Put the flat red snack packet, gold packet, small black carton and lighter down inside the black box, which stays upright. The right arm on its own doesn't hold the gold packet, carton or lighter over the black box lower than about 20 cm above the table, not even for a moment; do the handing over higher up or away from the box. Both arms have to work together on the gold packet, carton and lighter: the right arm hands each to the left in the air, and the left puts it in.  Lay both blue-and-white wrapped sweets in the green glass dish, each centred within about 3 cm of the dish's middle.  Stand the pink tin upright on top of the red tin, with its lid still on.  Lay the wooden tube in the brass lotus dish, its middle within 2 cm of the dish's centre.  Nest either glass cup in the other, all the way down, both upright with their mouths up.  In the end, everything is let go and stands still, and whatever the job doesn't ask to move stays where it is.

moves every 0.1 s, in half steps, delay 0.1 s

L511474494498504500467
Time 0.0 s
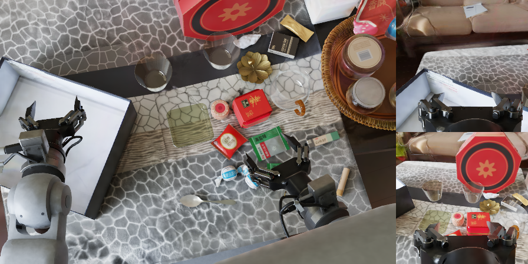C575 R532755313461557573589502546088e605682186 L420757339487557581599500516088e430711187

L524450491498506500468
L544452486498512500477
Re514498511 L560476477494520499494e447472487
Re518496512 L567504471492524500500e433464488
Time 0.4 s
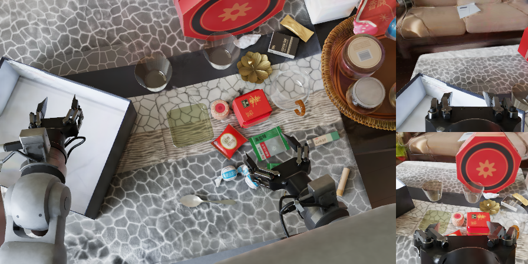C575 R532755313462557573589502545088e606682186 L426750336493559580600499509057e427710186

L562516474491524502500
L566526475492524500500
L564526476492522500500e452472506
R491508513495488497478 L562526476491522502500e444468513
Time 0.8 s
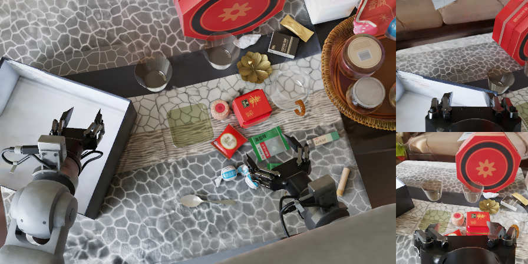C575 R532755313462557573589502545088e608682188 L439754331506564577600499493057e418704184

R485518523487478491478 L564526476493524503500
R489520534488474489484 L566526475493524503500
R487520534488472489500e546526595 L563530472491524502500
R489524533488472487500e546520605 L561530474491522502500e459476530
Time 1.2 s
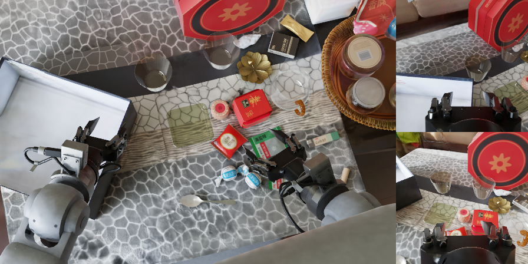C575 R528759317454565561581502559067e614686200 L452760326517568571597500477057e410700187

R485522534488472487500 L558530475491522504500e457476538
R486524530488474487500 L560530476491524504500
R487522532489474485500 L562528474491524502500
R486524530489474485500e526498622 L560530476493522505500
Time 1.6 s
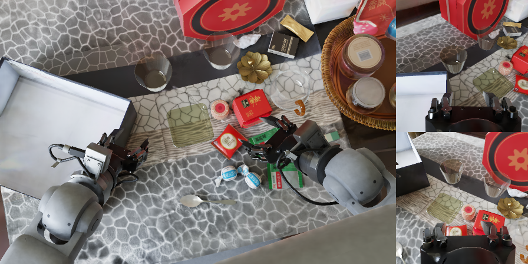C575 R525764323450575543566502575066e621690225 L466767320528573562591500460057e404697194

R487524534491474486500e525490628 L562530476493522505500e480490547
R490528531491472484500 L566530475493524505500e477488554
R488526530491472484500 L558528477493524507500
R491526533491472482500e515436666 L561530474493524505500
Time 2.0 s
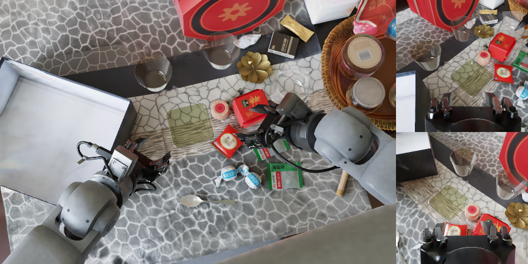C575 R521769328450583527550502587066e625685251 L479773314534578553584500445057e402696202

R493526535494474480500e497436655 L564528476493522505500
R492524537496474481500 L562530474493522507500e496498558
R491524535496472481500 L564528476495524505500e494490570
R493526535496474481500 L560528476494524507500
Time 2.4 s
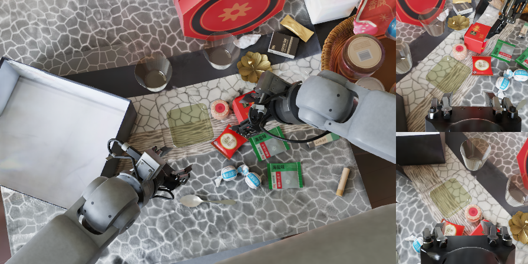C575 R518773334457589513532501595066e623676278 L492778309540581543574500433057e402696212

R492526537498474481500 L560530476494522507500
R493516523498484489500 L539516488497514504500
R496514522500486490500 L531516488497512504500e502488551
R495520515498484487500e462488545 L533518486497514505500e503488558
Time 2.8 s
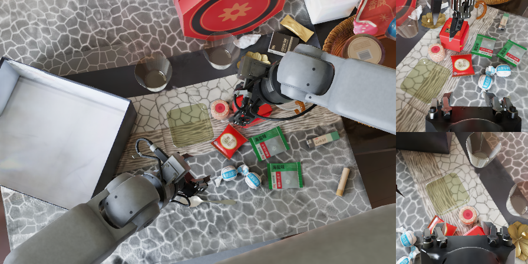C575 R517778339465593506518500598066e615671293 L501783305542583536566500425057e402695223

R488518520498484489500e459488549 L539518488497516505500
R497510516499492494500 L522512492497508504500
R498512510501494494500 L515508495500506502500
R496516501499492494500 L515508495500508502500e500484541
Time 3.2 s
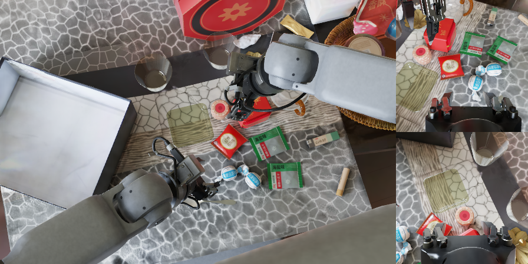C575 R515780341469595504511500599066e610670299 L506785303542585532560500420057e403693231

R494516501499494496500 L520508494500508502500e503480547
R497514505501496496500e481486523 L513508498499506504500
R497512504501496496500e483482525 L513508495500506502500
R497510505501494496500 L513506497500504502500e503484537
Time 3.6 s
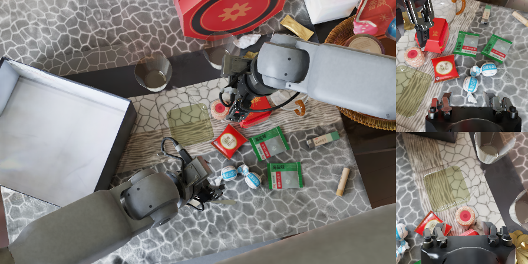C575 R514783342472596502506500600066e607669302 L510787302542586529556500417057e404691238

R497510504498494498500 L513506497500504502500e503478546
R495512503498496498500 L513504498499506504500
R497506504 L504504499
Re494488511
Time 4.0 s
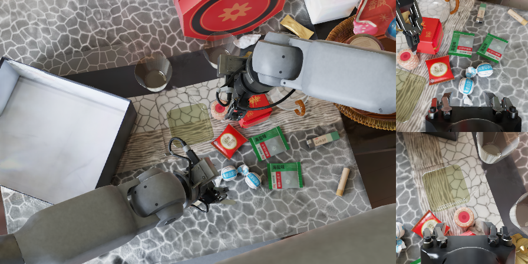C575 R513785342474596501504500600066e604668305 L512788301542587527554500416057e405689243

Re496488509 Le497486516
Le497486516
hold
hold
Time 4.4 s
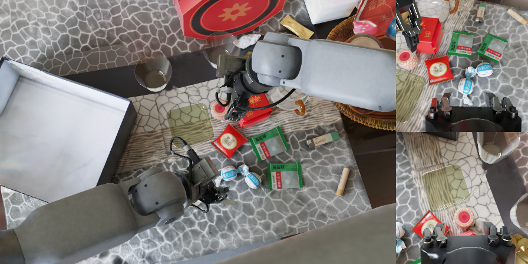C575 R514785342474596501504500600066e603667306 L512788301542587527554500416057e405688245

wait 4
R493526503 L513522507
R487550503 L524544513
R490556498 L525550509
R496548499 L517546506e528500534
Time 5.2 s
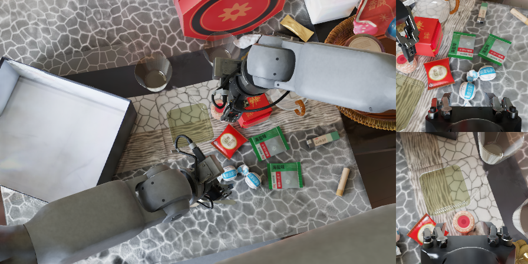C575 R511791342473596501503500600066e600670306 L516794303542586528554501416057e409689249

R498534502 L511532504e521490539
R498526500e482500511 L505524507
R502514502500500498464e487494512 L501512504502502500462
R501504504500498498464 L500506500500500500462
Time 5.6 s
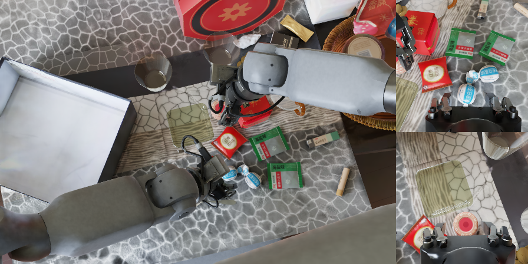C575 R510797342474597501503500600057e596672307 L518798305542586528554501416047e413689253

R501500504502500500474 L499502496500500500472
R500500500500500500487 L498502498500500500486
R500500498500500500487 L498502498500500500486
R502500498500500500487 L499502496498500500486
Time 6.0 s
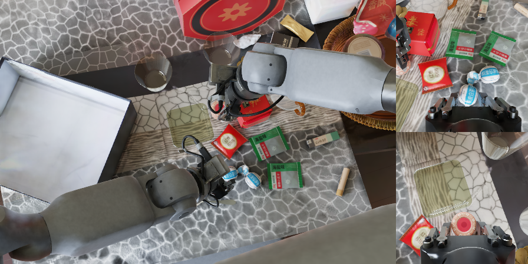C575 R510797343474597501503500600045e596672308 L518798305542586528554501416034e413689253

R502480500 L493482503
R502460500 L488460508
R497434504 L489446516e478456526
R494418501 L491446514e481450533
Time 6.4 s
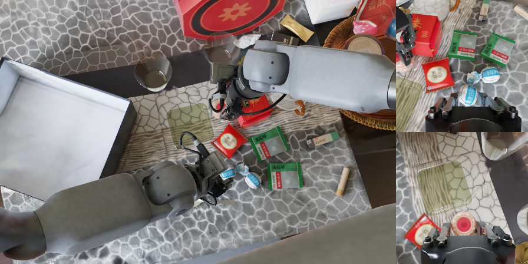C575 R511790342475597501503500600045e598668308 L517793306542586527555499416034e411686254

R493436503e516456511 L492468511
R494464501e505466513 L496490501
R500482498500500500488 L499502496
R502484500500500500488 L499502496e505474527
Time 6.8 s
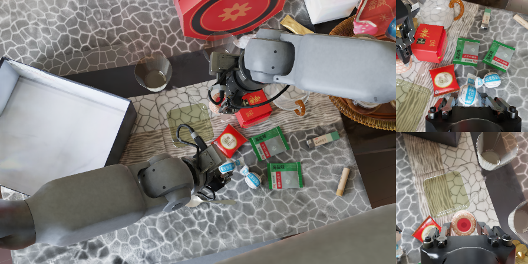C575 R510782343474597501503500600044e601662310 L516789307543586527554500416034e409681258

R502482502500500500488 Le505468534
R502482502e500472512
R502486500e497470514
R502492502
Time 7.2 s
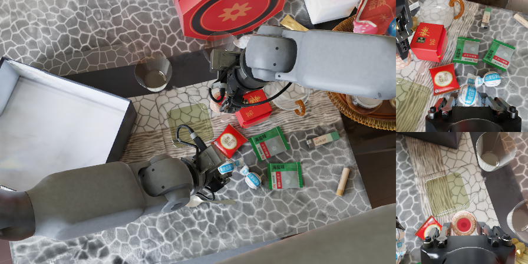C575 R511779343474597501503500600044e601659311 L515789307542586527554500416034e410677262

Le504490511
Le504490511
hold
hold
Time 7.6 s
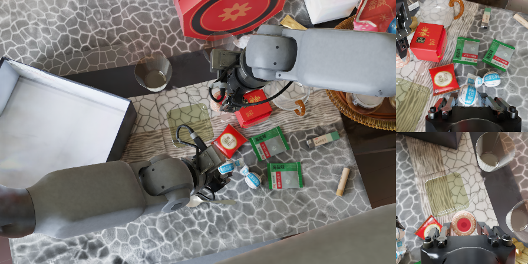C575 R511778342474597501503500600044e602657311 L515789307542586527554500416034e410676263

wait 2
R524494501
R549490502
R567490503 L483500521500494500490
R563490501 L467500542500488500490e496480511
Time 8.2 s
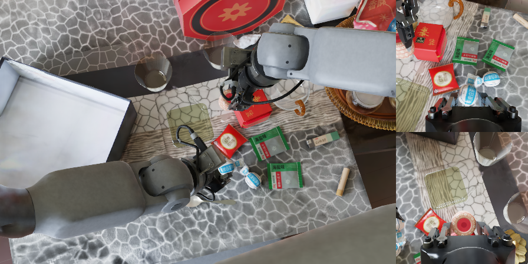C575 R517777343474597501503500600044e605655310 L515789307542586527555500416034e410676263

R561498500e531470486 L453500558502484502490e494476511
R560506498e527472489 L449502561502484502490
R539520498 L454504556500482500490
R520530500 L449504561502482502490
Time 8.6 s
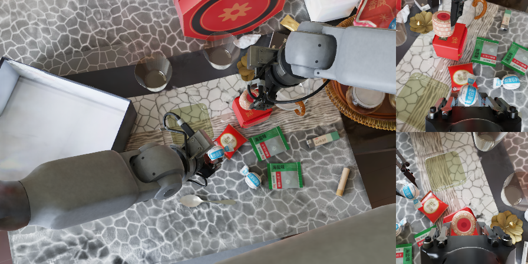C575 R530777343474597501503500600044e611651307 L507789318539586532564500423034e409673264

R506530499 L453502560502482502490
R504526499 L453502558500482500490
R502516498500500500518 L449502559500482500490e498486508
R502510498500500498518 L449504559500482500490e500486510
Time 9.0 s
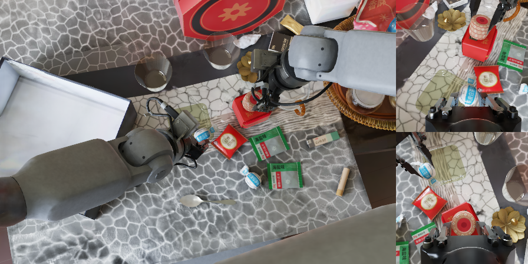C575 R530781344473596501503499600046e611651307 L499789329535586536573499432034e408673264

R505508497498500498514e490490510 L452510557502484502490
R500504498e489486512 L459516553500486500490
L475526534500490500490
L484536517
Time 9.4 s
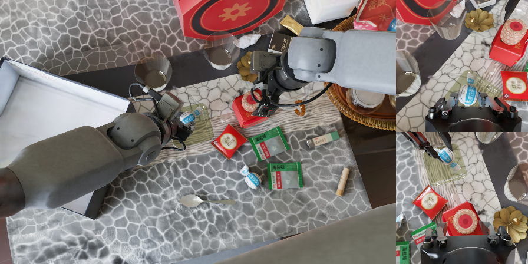C575 R530782343474597501503500600060e610650308 L491791338531586540579500438034e409672265

R500472500 L496534499
R500442500 L496526497
R498446502 L498516498
R508456489502512500500 L500510498500500500514
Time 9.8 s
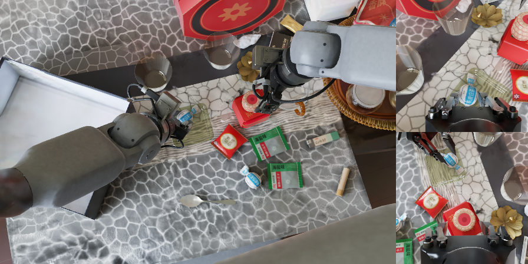C575 R531775343474597501503500600060e612647307 L490796340530586541580501439034e411674266

R523454478500524500500e538468473 L498506498500500500507
R531468468498530500476e541474468 L499504496498500500505
R532490464500532498476 L498504498
R537508457498536498482 L498474498
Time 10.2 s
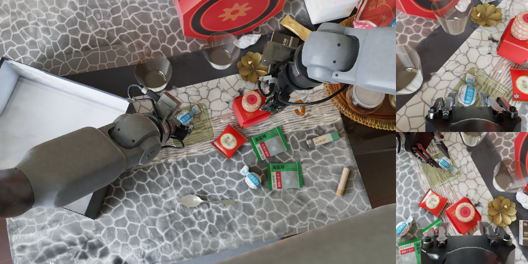C575 R535768341475597506522499598047e619642302 L490796339531586540579500439041e411674266

R534512456496536499495 L498442498
R520508471498520500500 L501448504
R522510472498522500500e510488492 L514464491500516500500
R531512470498532498500e513488488 L524472470497530504500
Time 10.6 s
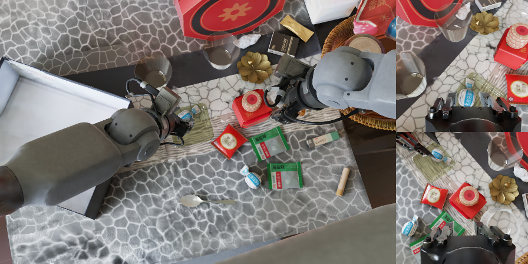C575 R541770334478597511542500591036e625643295 L491789339531586539578500438041e408670266

R543516460498536498500 L526476471497536504515e504452531
R537516459498536500500 L531486470497538504515e513454535
R537516457496536499500 L529498467499540506511
R535514460498536500500 L529502467499538506500
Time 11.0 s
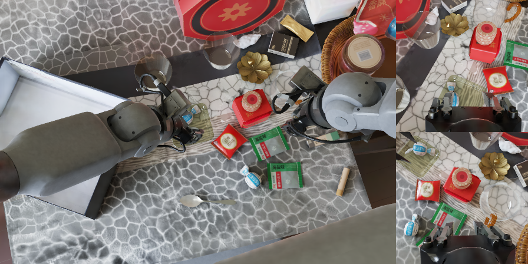C575 R549773328483597515565500576036e628642291 L498785332538588528560500420054e410663271

R539516461498538498500 L529504469499538506500
R537516459496538497500e509496486 L530504471499538504500
R537516461498536500500 L528504471499538504500
R539516461498536500500 L527504469499536506500
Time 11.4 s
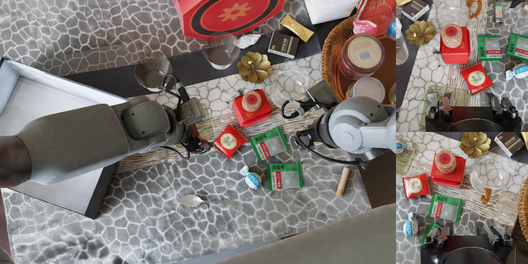C575 R557776322488598519584500555036e631643288 L505785325542589516535500406056e415658277

R541518457496538499500 L528504471499536506500
R539516459496536499500 L530504471499538506500
R541516457496536499500 L528504471501538506500e528506514
R539516457496536499500 L528502471501538506500e525514507
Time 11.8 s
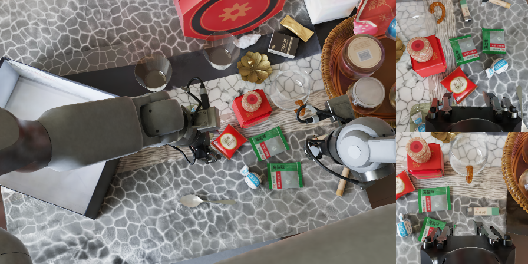C575 R565779315494598520595500530036e633642284 L512786318542591504508500400056e423655283

R539518457496538499500 L533504468499536504500
R539518459498538500500 L537504469500536502500
R541516459498536500500 L531504470501538504500
R541516457496536499500 L528504473503538507500e531518506
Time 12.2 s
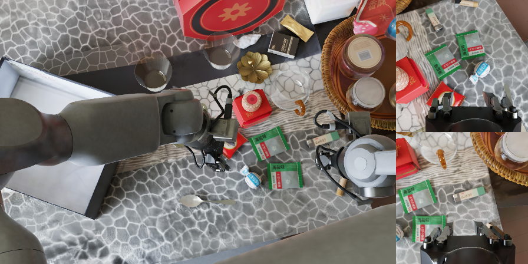C575 R573782308499598520600500502036e634643282 L519786311539592493481500402056e429656286

R526510473496520499500 L517502485501522504500e507530493
R521510476498518500500 L522502482498516500500
R525510477498524500500 L518504481500520502500
R526512475498522500500 L520504482502522502500e518520500
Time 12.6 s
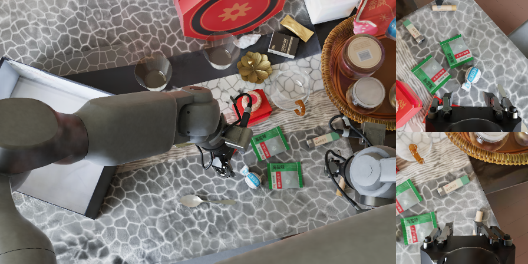C575 R579784302503598518598500481036e635642280 L524787306534593486461500408056e434659286

R515506487500512500500 L510502492502514502500e500528490
R515506487498510500500 L510502490500508500500
R515506487498512500500 L508502489500510502500
R515506487500512500500 L508502489500512502500
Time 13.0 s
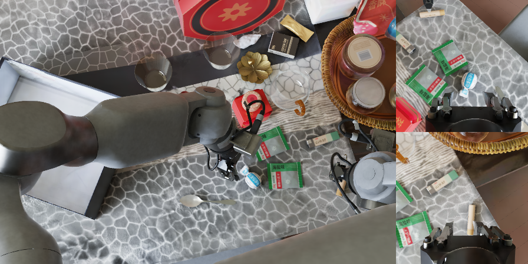C575 R582785300505598517596500473036e636642280 L526787304532593484453501412056e436662286

R513506488500510500500 L510502492500510502500e500528488
R515506487498510500500 L508504491500508500500e497534485
R515506487498510500500 L513502488500508500500
R512504490500510500500 L506502491500508500500
